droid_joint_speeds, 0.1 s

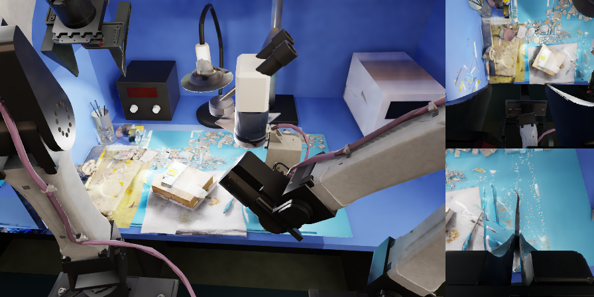R joints 65 77 26 -7 56 53, 215 -56 49, 88 -6 -47, -7 -100 -1, 8. L joints 12 84 110 -86 6 9, 274 276 308, 50 0 -87, 2 -100 1, 87. Camera -241 -1 548, 77 8 -63, 8 -100 -3

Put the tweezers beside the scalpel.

[-0.65, -0.39, -0.31, 0.42, -0.28, -0.63, 1.00, 0.00, 0.00, 0.00, 0.00, 0.00, 0.00, 0.00]
